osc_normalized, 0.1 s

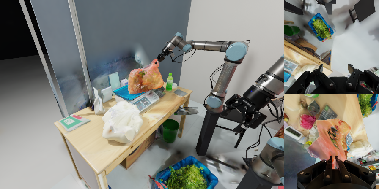R 599 -450 362, 65 16 -74, -19 98 5, 12. L 377 373 345, 46 -1 -89, -1 100 -1, 88. Camera 728 790 706, 0 -88 -48, -100 0 0

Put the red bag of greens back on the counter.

[0.016, 0.003, 0.034, -0.004, -0.009, 0.000, 1.00, 0.000, 0.000, 0.000, 0.000, 0.000, 0.000, -1.00]
